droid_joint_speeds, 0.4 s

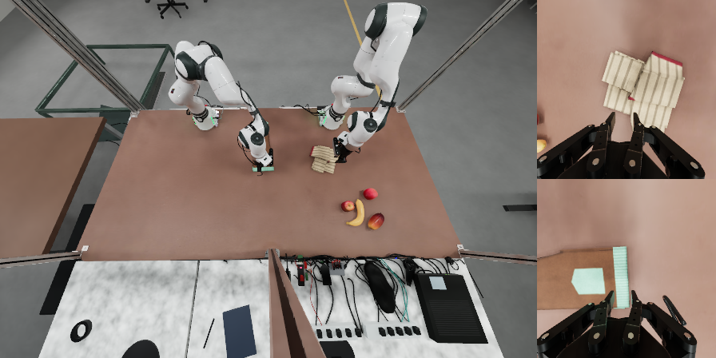R joints 68 32 -22 -110 17 138 -54, 421 -70 50, 0 -1 -100, 100 2 0, 38. L joints -9 -9 1 -158 -1 150 84, 382 473 99, -1 -3 -100, -100 1 1, 39. Camera 877 -12 1040, -35 1 -94, 1 100 0

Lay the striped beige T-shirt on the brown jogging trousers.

[0.00, 0.00, 0.00, 0.00, 0.00, 0.02, 0.01, 0.57, 0.00, 0.06, 0.00, 0.00, 0.01, 0.06, -0.01, 0.58]
